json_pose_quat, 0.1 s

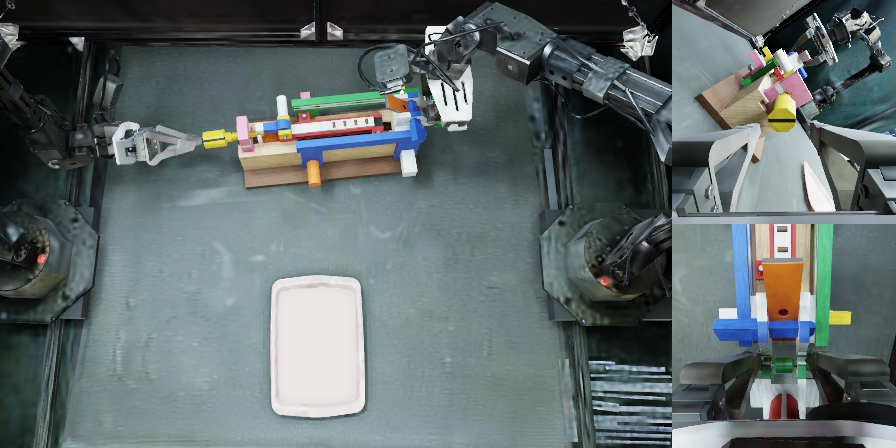R 235 -175 134, -3 17 -99, 99 11 -1, 40. L 187 207 90, 11 -99 0, -52 -6 85, 42. Camera -180 -17 993, 25 -1 -97, 1 -100 1
{"right": {"position": [0.235, -0.175, 0.134], "rotation": [0.067, -0.666, -0.741, -0.052], "gripper": 0.040}, "left": {"position": [0.187, 0.207, 0.090], "rotation": [0.669, 0.689, -0.154, 0.233], "gripper": 0.042}}

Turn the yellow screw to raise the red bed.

{"right": {"position": [0.235, -0.166, 0.134], "rotation": [0.067, -0.664, -0.743, -0.052], "gripper": 0.000}, "left": {"rotation": [0.669, 0.689, -0.153, 0.233], "gripper": 0.043}}
